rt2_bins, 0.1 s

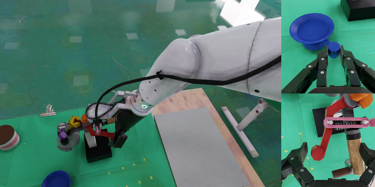R 530 -46 207, 23 35 -91, 97 -11 21, 96. L 360 122 50, 87 -3 -49, -4 -100 -1, 23. Camera 220 -48 763, 63 -19 -75, -20 -98 7

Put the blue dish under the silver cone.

0 128 128 128 128 128 128 1 128 128 138 128 128 128 233
